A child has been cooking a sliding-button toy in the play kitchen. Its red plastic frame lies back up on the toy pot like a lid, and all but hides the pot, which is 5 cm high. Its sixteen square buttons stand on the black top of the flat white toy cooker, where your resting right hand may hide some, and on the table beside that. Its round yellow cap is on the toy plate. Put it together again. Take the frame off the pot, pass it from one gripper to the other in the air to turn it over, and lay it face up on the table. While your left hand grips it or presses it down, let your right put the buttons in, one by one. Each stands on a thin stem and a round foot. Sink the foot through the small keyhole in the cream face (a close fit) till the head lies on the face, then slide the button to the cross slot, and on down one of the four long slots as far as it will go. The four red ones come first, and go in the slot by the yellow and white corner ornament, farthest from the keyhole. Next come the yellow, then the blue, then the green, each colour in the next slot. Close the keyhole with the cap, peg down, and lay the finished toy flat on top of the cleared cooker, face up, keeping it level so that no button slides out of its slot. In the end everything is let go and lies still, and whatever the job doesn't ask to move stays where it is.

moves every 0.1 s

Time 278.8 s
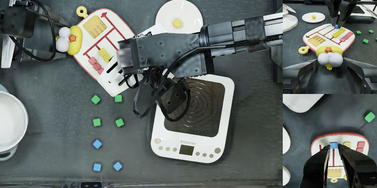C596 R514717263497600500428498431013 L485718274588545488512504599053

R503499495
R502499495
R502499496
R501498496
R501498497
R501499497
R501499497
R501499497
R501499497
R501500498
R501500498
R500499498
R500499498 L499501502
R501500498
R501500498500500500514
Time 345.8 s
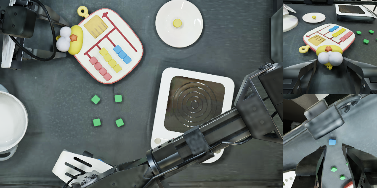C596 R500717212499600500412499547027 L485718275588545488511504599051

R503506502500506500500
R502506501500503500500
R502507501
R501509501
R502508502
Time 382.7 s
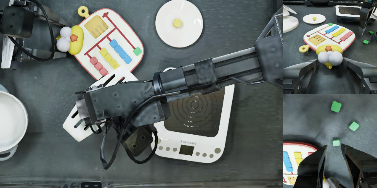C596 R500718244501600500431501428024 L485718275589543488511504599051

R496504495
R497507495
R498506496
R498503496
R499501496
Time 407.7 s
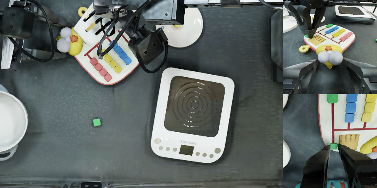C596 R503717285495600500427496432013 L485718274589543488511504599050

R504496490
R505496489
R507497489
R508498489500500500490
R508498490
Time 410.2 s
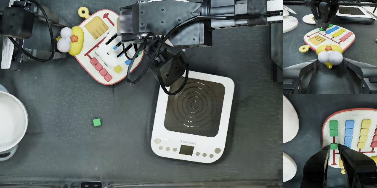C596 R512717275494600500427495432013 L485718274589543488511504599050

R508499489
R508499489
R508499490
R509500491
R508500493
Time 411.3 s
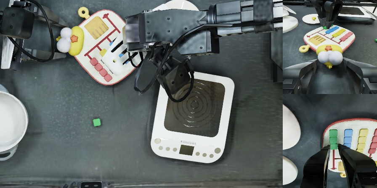C596 R515717272494600500427496432013 L485718274589543488511504599050

R503500498
R502499498
R501499498
R502500498
R501500498
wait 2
R501501499500500499514
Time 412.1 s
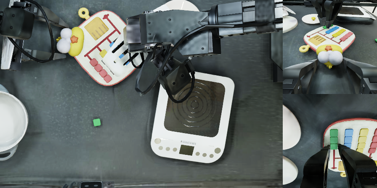C596 R515717272494600500427496432014 L485718274589543488512504599050

R501501499500500499506
hold
R497500504
R497500505
R497500505
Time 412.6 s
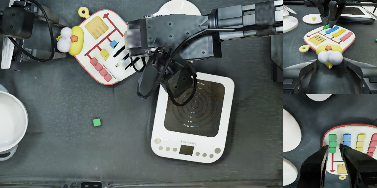C596 R516717270496600500428496431018 L485718274589543488511504599050

R497500504
R496487499500501501513
R495475494500500501513
R489474479500506501508
R484479467500511501500
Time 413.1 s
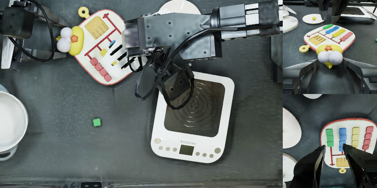C596 R514712268496600500422497437031 L485718274589543488511504599050

R487488469499508500500
R486495468499510499500
R484498466500514499500
R488499471500511499500
R488499467500510499500
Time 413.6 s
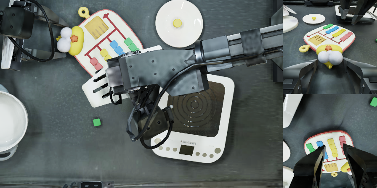C596 R509710255497600500412498453031 L485718274589543488511504599050

R485498464499514499500 L500500500501500499490
R488498471500511500500
R487498467499510500500
R485498464499513499500
R488497470499510500500
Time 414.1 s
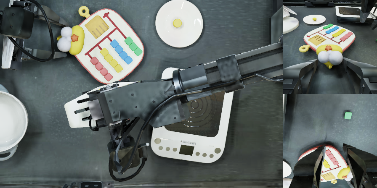C596 R504710243499600500403499474031 L485718275590543489511503599050

R489501469500510500500
R488504469500511500500
R489504471499509500500
R492507479499504500500
R495510486
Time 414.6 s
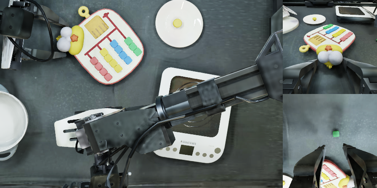C596 R501714234501600501401501487031 L485718275590543489511503599050

R496512491
R495509491
R496507492
R497503492
R498503492
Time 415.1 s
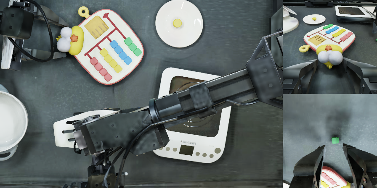C596 R500719233501600501401501488031 L485718274590543489511503599050

R498503493
R499506494
R500505494
R500503495
R501501495
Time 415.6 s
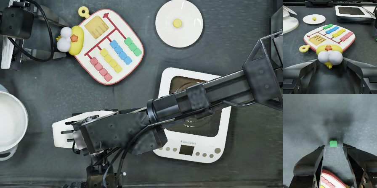C596 R499720233500600500401500488031 L485718274590543489511503599050

R501500495
R502500495
R501500496
R501500496
R501499497
hold
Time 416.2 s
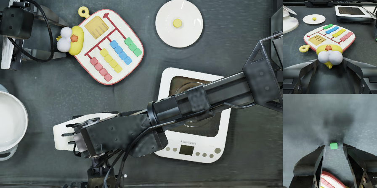C596 R499721232500600500401500487031 L485718274590543489511503599050

hold
hold
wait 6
R500499500500500500469
R499499500500500501469
R500499500500500500483
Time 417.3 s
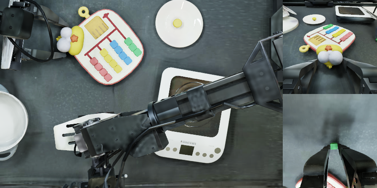C596 R500721232500600500401500487013 L485718274590543489511503599050

R499499500500500500488
R499499499500500500488
R499499499500500501488
R499494500
R500489500
R500475504
R500462509
R502466522499493502490
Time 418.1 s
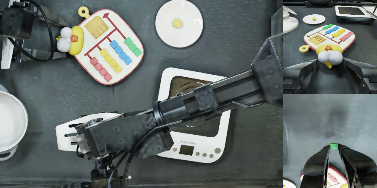C596 R501714233501600500401501485013 L485718274590543489511503599050

R503476534499488503490
R504487535500490502490
R506494538500490502490
R509496539500487502490
R508498535500488502490
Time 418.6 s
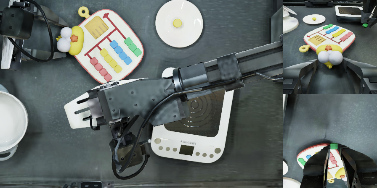C596 R504710247498600500406498466013 L485718274590543489511503599050

R507498537501488502490
R509499539501486502490
R508500535501489501490
R509499537500489501490
R510500539500487501490
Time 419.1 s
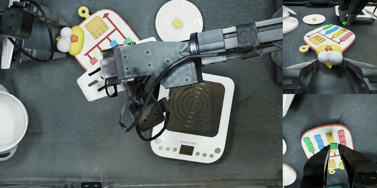C596 R508710261496600500416497446013 L485718274590543489511503599050

R509501535500489501490
R508501536500490501490
R507502533500490501490
R506502533501491501490
R504502524500495500490
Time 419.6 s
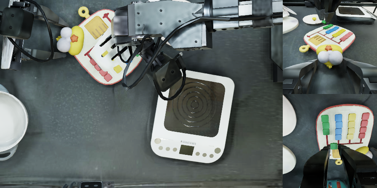C596 R510709274494600499426495433013 L485718274590543489511503599050

R500505518
R496506514
R494507514
R493508513
R494507511
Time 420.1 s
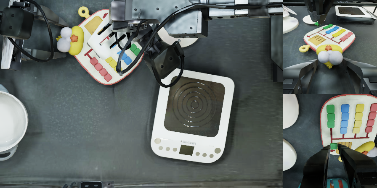C596 R509710278494600499427495432013 L485718274590543489511503599050

R495508509
R494508509
R494509509
R494509510
R495508509
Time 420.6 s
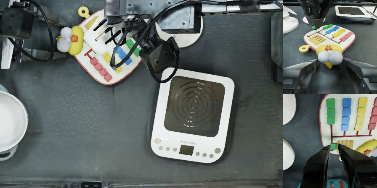C596 R507712280494600499427495432013 L485718274590543489511503599050

R496505507
R498505505
R499504505
R499504505
R499504505
R499503503
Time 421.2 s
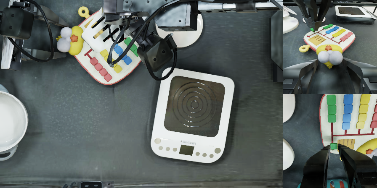C596 R506713281495600499427495432013 L485718274590543489511503599050

R500502502
hold
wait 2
R498501503
R497502505
R497502505
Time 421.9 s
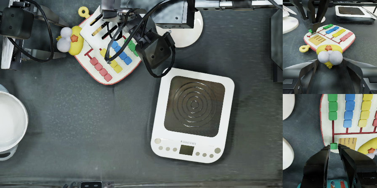C596 R506714283495600499427496432013 L485718274590543489511503599050

R497502506
R496502506
R497501504
R498501503
R498501502
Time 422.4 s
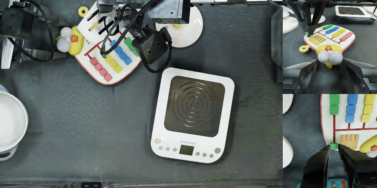C596 R504715285495600499427496432013 L485718274590543489511503599050

R498500501
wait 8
R500501500
R499501500
R499504500
R499505500
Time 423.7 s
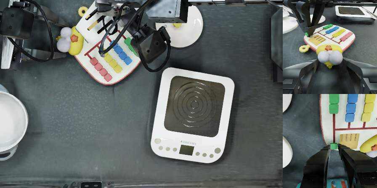C596 R504715285495600499427496432013 L485718274590543489511503599050

R499506500
R499505500
R501503500
R501502500
hold
R501502500
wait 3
R501502500
R501502500
R501502500
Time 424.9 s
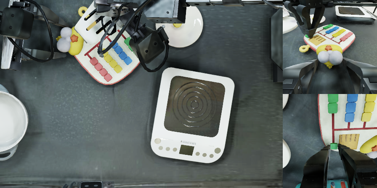C596 R503716285494600499427495432013 L485718274590543489511503599050

R501502500
R501502500
R501503500
R501503500
hold
R501502500
R501502500
hold
hold
R501502500
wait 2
R501499498501499500490
R500497496
R499495494501499501490
R499493493501498502490
R498491492
R501493491
R504495491500499500490
